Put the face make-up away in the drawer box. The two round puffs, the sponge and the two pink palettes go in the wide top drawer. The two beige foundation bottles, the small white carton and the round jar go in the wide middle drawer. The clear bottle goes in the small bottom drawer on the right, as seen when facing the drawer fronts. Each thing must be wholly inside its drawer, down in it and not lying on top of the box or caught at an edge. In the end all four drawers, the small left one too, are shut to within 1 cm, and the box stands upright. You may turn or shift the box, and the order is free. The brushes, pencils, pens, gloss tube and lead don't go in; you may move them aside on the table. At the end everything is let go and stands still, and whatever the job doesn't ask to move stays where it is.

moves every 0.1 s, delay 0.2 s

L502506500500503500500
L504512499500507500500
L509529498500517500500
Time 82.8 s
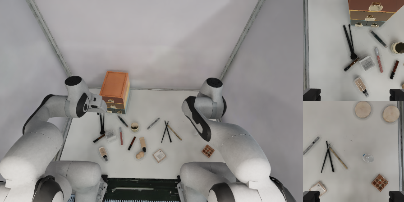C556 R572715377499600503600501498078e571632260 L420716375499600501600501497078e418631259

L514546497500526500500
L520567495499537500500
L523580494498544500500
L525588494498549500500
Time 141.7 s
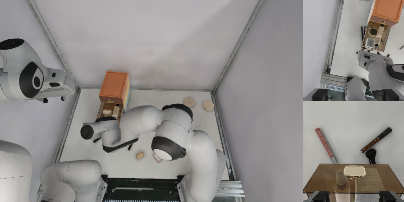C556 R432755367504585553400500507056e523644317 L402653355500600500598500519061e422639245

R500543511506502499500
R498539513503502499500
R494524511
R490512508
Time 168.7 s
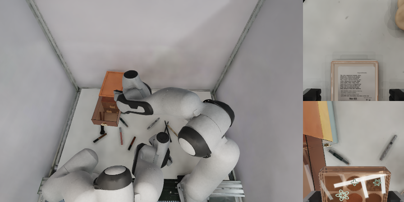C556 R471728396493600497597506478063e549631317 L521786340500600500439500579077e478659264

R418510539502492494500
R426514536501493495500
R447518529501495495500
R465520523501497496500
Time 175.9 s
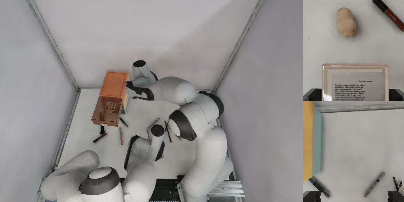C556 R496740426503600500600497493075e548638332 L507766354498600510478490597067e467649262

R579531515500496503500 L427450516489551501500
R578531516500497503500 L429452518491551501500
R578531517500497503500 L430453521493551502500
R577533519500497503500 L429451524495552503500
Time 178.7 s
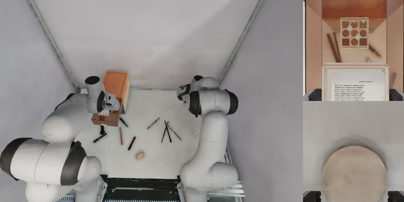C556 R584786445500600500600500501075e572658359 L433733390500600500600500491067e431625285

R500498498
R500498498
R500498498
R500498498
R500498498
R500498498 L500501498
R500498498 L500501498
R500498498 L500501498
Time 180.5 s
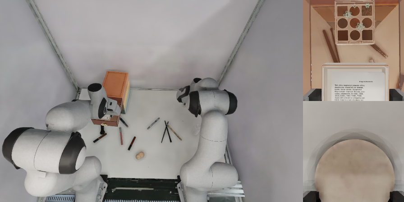C556 R585791444500600500600500501075e572660361 L433747389500600500599500490067e428625294

R500507504 L502509507
R500507504 L502505506
R500507504 L501503506
R500506504 L501503506
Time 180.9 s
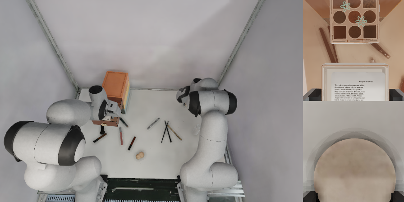C556 R585792444500600500600500501075e572661361 L433750389500600499600500490067e427625298

R500504504 L501503505
R500502503 L501502504
L501501503
hold
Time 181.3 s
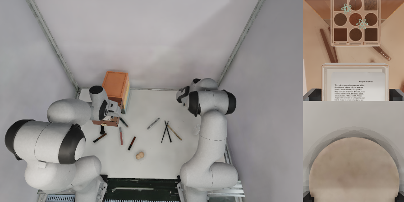C556 R584793444500600500600500501075e572662362 L433750390500600500600500491067e427625299

hold
hold
hold
hold
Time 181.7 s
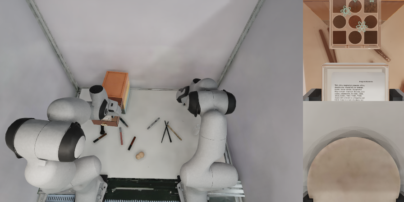C556 R584794445500600500600500501075e572662362 L433751391500600500600500491067e426625301

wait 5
R500498499500500500495 L500499499500500500514
R500498499500500500495 L500499499500500500512
R500498499500500500495 L500499499500500500508
R500498499500500500495 L500499499
R500498499500500500495 L500491499
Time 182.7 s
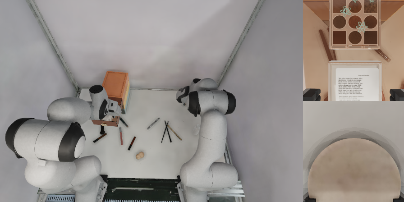C556 R585794445500600500600500501070e572662362 L433751391500600500600500491079e426625301

R500498499500500500495 L500484499
R500498499500500500509 L500465498
R500499499 L500449497
R500492498 L505444494500497499500
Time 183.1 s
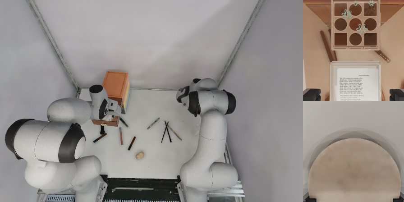C556 R585794445500600500600500501069e572662362 L433748391499600500600501492078e428625297

R500486498 L509447489500493499500
R492469495 L523464476500480498500
R485455490 L534480465499466498500
R462450480 L549497452499450498495
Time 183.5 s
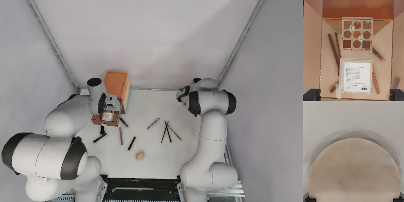C556 R584792446500600501600500501069e572661361 L434735391499600501600502497078e431625287

R442450470498501500500 L557507442499440499495
R425455462498503499500 L560523436500433500500
R417460457498503498500 L559534434500430500500
R417462455498503498500 L556545435501429501496
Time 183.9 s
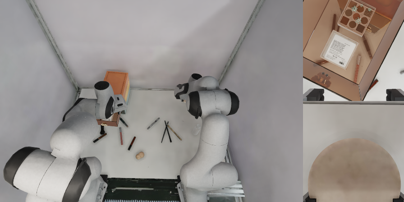C556 R574778444498600502600502502069e569652354 L448733380500600500589500545071e436628275

R420463455498503497500 L554552438501428501500
R424462456498504497500 L554556442502427501500
R427462458499504497500 L555559443502427500500
R427462459499504497500 L555561446502429499500e524506508
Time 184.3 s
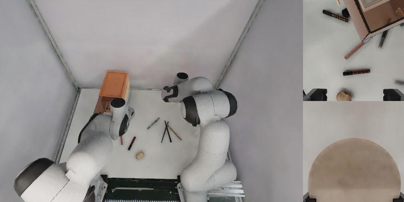C556 R547767433497600501600503501069e560642343 L467746362499600498541502591065e442633265

R428463460499504497500 L555563448502431498500e531506519
R427464461499504497500 L546565459500443498500
R427465462500504497500 L539564469499454497500
R427465463500504497500 L529552484498469495500e547515531
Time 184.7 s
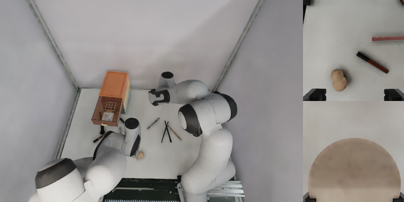C556 R519754421497600500600503499069e555635331 L482765344496600502471497596066e451637265

R427465465500504496500 L521541493498480495500e541517523
R427465467500504496500 L514524500499489496500
R425465470500504496500 L508510504501495497500
R423468472500504496500 L506503505502498498500
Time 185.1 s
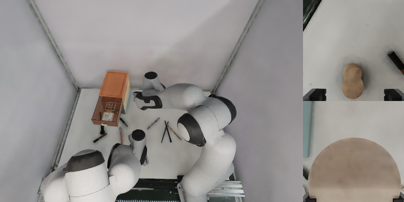C556 R495743409497600499600503498069e552632323 L488779339498600499448500585066e461640271

R422472473500504496500 L505501504
R419478474501505496500 L504500504
R417485475501505496500 L503500504
R414494476501505496500 L502500504
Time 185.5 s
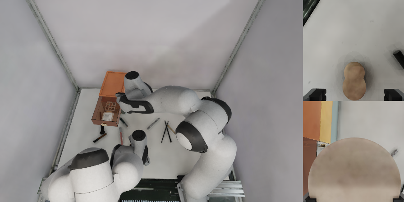C556 R471732397497600499600503496069e548632320 L489780339499600499447500585066e464641272

R413501477500505496500 L501501503
R420507482500504496500 L501501502
R427511486500504496500
R447515495501504496500
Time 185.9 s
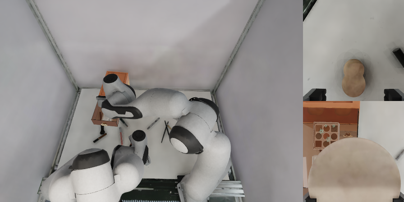C556 R447728386497600499600503495069e540636320 L490780340500600500446499584066e464642272

R464518502501504496500
R480515507502504496500
R490511508502504496500
R494506507502503497500
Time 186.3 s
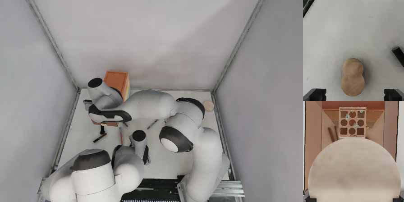C556 R434731383497600498600503494069e533640323 L490780340499600501447499585066e465642271

R495504506502503497500
R496503505502503497500
R496504505502503497500
R496504504502502497500
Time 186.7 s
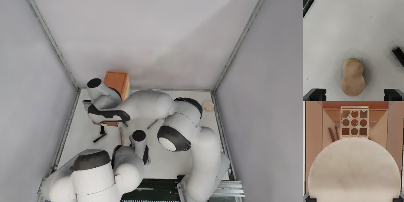C556 R434732383497600498600503493069e531642324 L490780340499600501447499585066e465642271

R496504503
R497503502
R499501501
hold
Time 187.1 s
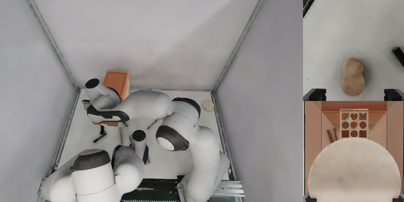C556 R433733384500600500600500491069e530643325 L490780340499600501447499585066e465642271

R502498500
R502498500
R502499499
R502499499
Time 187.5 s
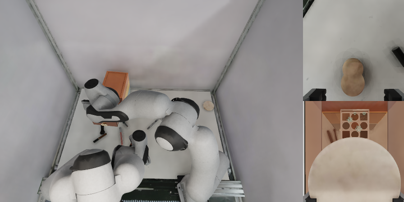C556 R432733385500600500600500491069e529643325 L490780340499600501447499585066e465642271

R501499498
R501499498
R501499498
R502499499
R502499499
R502499499
R503506500 L499504498
R504512500 L498509496499502499500
R504523500 L498515496
R502532500 L498519499
R500539501 L499521503
R498543502 L500522506503501502500
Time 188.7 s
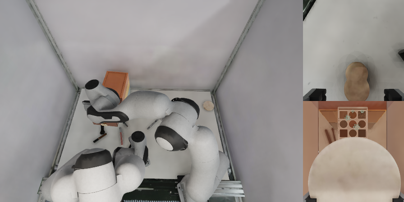C556 R434736384501600500600498491069e529644326 L489783338502600498447503585066e467643272

R497540503 L500522507503501502500
R496535503 L500521507503501503500
R496524503 L500516506503501503500
R496514502 L500510506502501502500
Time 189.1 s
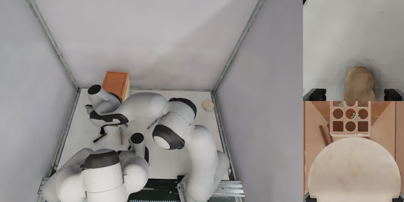C556 R434747384502600499600498492069e527646328 L489788338502600498447502585066e471647273

R496508502 L500507505
R496505502 L500504505
R496505502 L499504504
R496505502 L500504504
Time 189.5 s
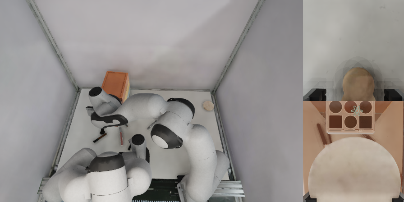C556 R434749384502600499600498492069e526647328 L489790338501600500448501585066e473650272

R497505501 L500503503
R498505500 L500503502
R499504500 L500502501
hold
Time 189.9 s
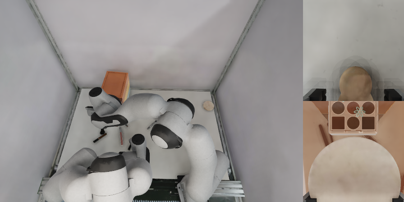C556 R433750384500600500600500491069e526648329 L489791339500600500448500585066e474650271

hold
hold
hold
hold
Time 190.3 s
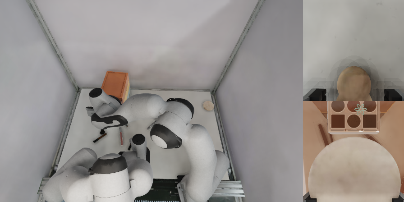C556 R433751384500600500600500491069e525648329 L489791339500600500448500586066e475651271

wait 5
R500498500500500500514 L500499499500500500495
R500498500500500500509 L500499499500500500495
R500498497500500500505 L500499499500500500495
R500498495 L500499499500500500495
R500498492 L500499499500500500495
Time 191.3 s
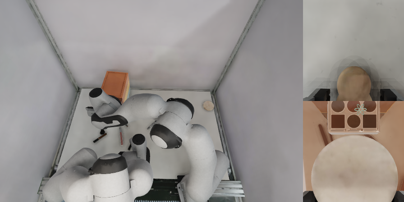C556 R433751384500600500600500491078e525648329 L489791339500600500448500586059e475651271

R500498491 L500499499500500500495
R501498492 L500499499500500500495
R503499494 L500499499500500500495
R504492496 L500499499500500500495
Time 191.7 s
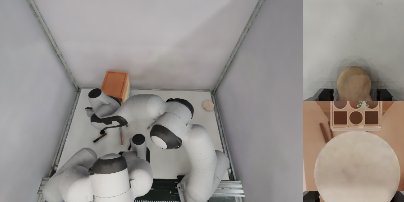C556 R432751383500600500600500491078e525648328 L489791339500600500448500586044e475651271

R504486497 L500499499500500500495
R505467497 L499499499500500500495
R505451496 L499499500500500500495
R511446497498501499500 L499499500500500500495
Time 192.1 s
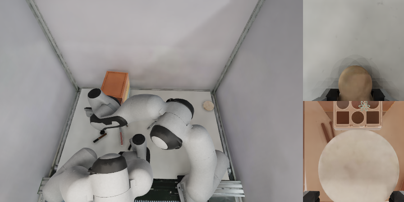C556 R432749383499600501600501491078e526647327 L489791339500600500448500586034e475651271

R515447498 L498499500500500501495
R532465504497504499500 L498499500500500501495
R549482510497507500500 L498499500500500501495
R571497516496510500500 L498499500500500501509
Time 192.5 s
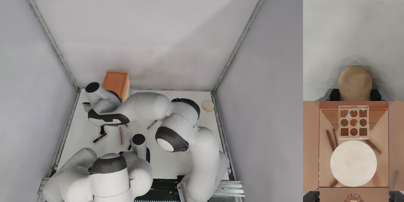C556 R434734383500600503600501491078e531642324 L490791339500600500448500586029e475651271

R586504519496512500500
R593507519497512501500
R595508517497511502500
R594512515498511503500
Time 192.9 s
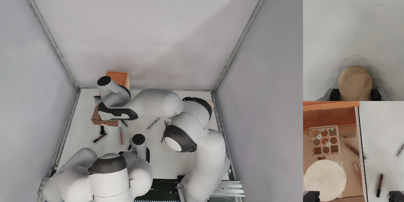C556 R455732392502600502597498477078e540636321 L489791339500600500449500586029e475651271

R592515513498511503500
R591519513498510503500 L501494500
R589521513498510503500 L500488500
R587523514498510503500 L499470503500499499500
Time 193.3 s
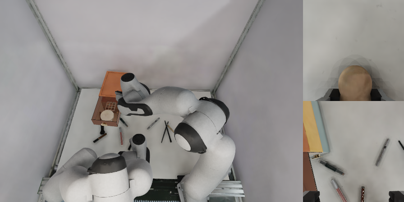C556 R483737401502600502593498464078e550631319 L489791339499600500448500586029e473650271

R586523515498511503500 L496455504500498499500
R585523516499511503500 L489438512500494498500
R584523517499510503500 L482429518499490497500
R583523518499510503500 L474425523498487497500e435470477
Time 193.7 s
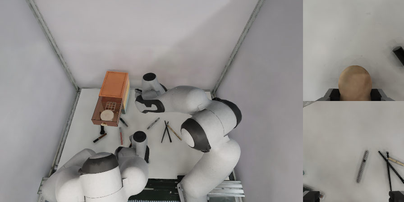C556 R510744408502600501588498452078e556630319 L489780343497600502447497585029e465644270

R582524518499510503500 L469423526497485497500e450491456
R582525520499511503500 L467419534498483498500e468508442
R581528522499511503500 L467412543501483499500e484520438
R581530523499511502500 L466413551504482500500
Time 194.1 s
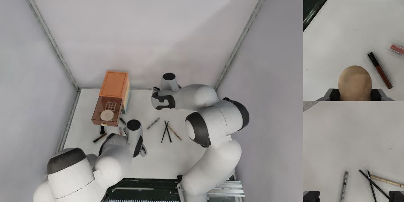C556 R537750415502600501581499441078e561630322 L480762350500600497437502577029e451635268

R580531525499510502500 L466419554505481501500
R580531527499510502500 L469433551504482502500
R579531530499510502500 L470444550503483502500
R580531533500511502500 L469460553502482501500
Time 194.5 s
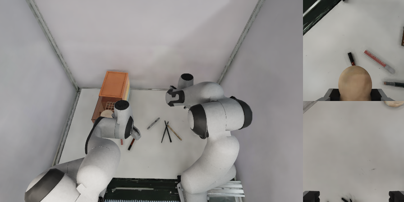C556 R560756420502600500573499432078e564632328 L470741362501600498424502565029e448637260

R581532534500511502500 L468471556501481500500
R581533535500510502500 L463481564500479500500
R582534535499510502500 L460488571499477499500
R579536535499510502500 L459493577499476498500
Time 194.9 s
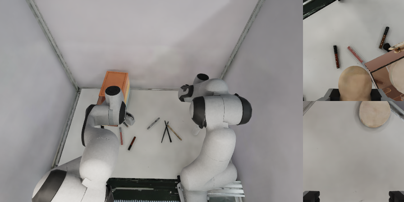C556 R588763428501600501563500422078e570639339 L456730379498600501411498546029e454637267

R576539534499510502500 L459496583500475497500
R561547530499507503500 L466499578501478497500
R547554525498505503500 L472500572502481496500
R526551519498502503500 L486503554502487496500
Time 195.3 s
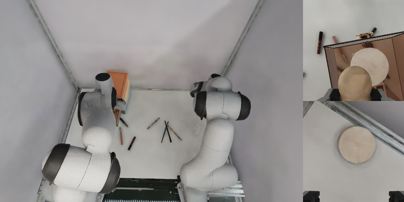C556 R610770435503600501554500416078e575646349 L441730395496600499403497524029e454633285

R510544515499500504500 L497506539502492496500
R500530512500499504500 L505503525503497497500
R498517511501499504500 L507500517503499498500
R499508509502499503500 L507496514503500499500
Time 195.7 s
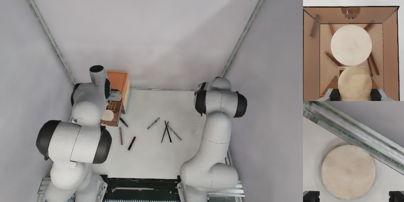C556 R619783438503600499550497414078e579656357 L434732407499600497400499509029e446630301

R501505507502499503500 L505495513503500500500
R501505505501499503500 L503494513503501501500
R500506504501499503500 L502494512503501501500
R501506503501499503500 L502495510
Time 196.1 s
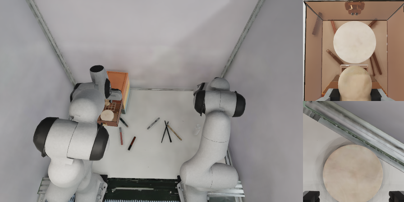C556 R619785440503600499550498414078e580658359 L435733409500600497400501508029e444629303

R501505502 L501497506
R501503502 L500499503
hold
hold
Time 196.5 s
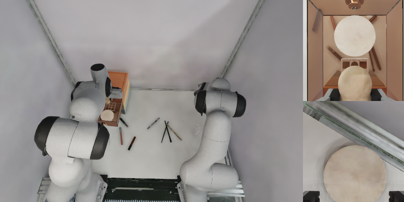C556 R619786440500600500551500414078e581659359 L435732412500600500400500509029e444629304

R498499500
hold
hold
hold
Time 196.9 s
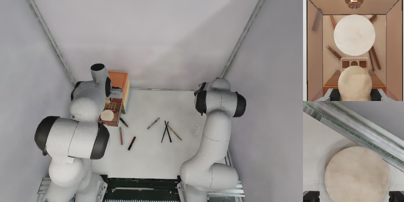C556 R619786441500600500551500414078e581660360 L435732412500600500400500509029e444629304

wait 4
R500503497 L500506499
R500508495 L500512500
R500514495 L499522500
R500519495 L499529499
R500520497 L499534499
R500520499 L499535499
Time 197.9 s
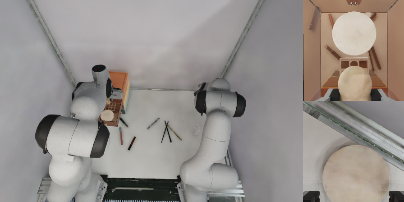C556 R619788440499600500551500414078e581661360 L435735412498600500400498510029e444630306

R501514501 L499530499
R502509502 L499525498
R502505503 L499516498
R503503504 L500510498
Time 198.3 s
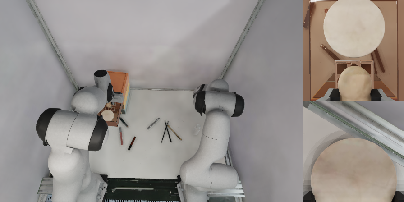C556 R618793439500600499551499414078e581663362 L435746412498600500400498510029e442630312

R502502504 L500506499
R502502503 L500504499
R501502502 L499504499
R501502501 L499503498
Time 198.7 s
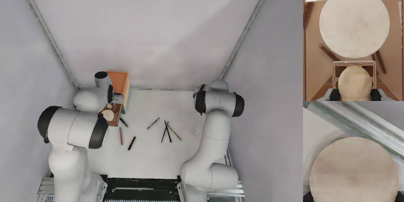C556 R619793439500600500551500414078e582663362 L435747412498600500400498510029e442631314

R500501501 L499503498
L498502499
L498502499
hold
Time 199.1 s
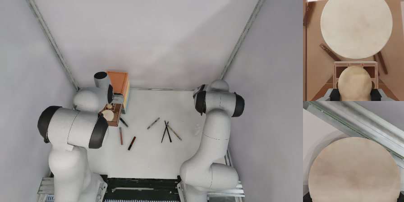C556 R619793440500600500551500414078e582664362 L435748412500600500400500509029e442631314

hold
hold
hold
hold
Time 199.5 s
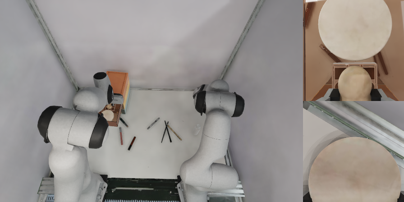C556 R619793440500600500551500414078e582664362 L435748411500600500400500509029e442631314

hold
hold
R500499500500501500495 L501499500500500500523
R500499500500501500495 L501499500500500500523
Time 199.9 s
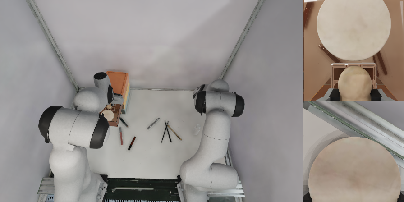C556 R619793440500600500551500414078e582664362 L435748411500600500400500509029e442631314

R500499499500500500495 L501499500500500499512
R500499499499500500495 L501499501
R500499499499500500495 L501492500
R500499499499500500495 L501486500
